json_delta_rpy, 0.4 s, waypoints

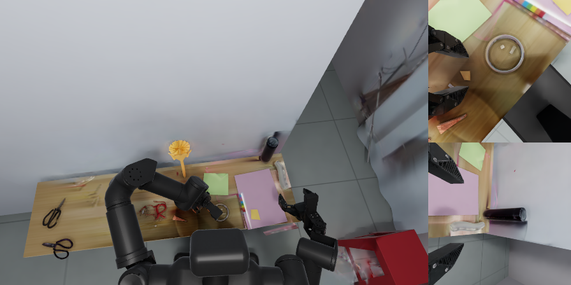R 373 -332 218, 79 22 -57, 26 -97 -1, 108. L 321 81 49, -1 -2 -100, -75 66 0, 59. Camera 52 -4 1353, 44 3 -90, 4 -100 -1

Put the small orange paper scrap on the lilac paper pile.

{"left": {"position": {"x": 2.3, "y": 14.1, "z": 0.7}, "rotation": {"roll": 1.7, "pitch": -0.8, "yaw": -2.0}, "grip": 0.56}}
